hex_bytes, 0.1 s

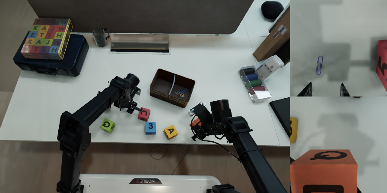R 240 777 218, -18 95 27, 82 -1 57, 44. L -97 851 328, 0 100 -1, 89 0 -46, 29. Camera 895, 0 91 42, 100 0 0

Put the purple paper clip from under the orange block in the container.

7E48157F68038027F78DE800800800800800800AD7
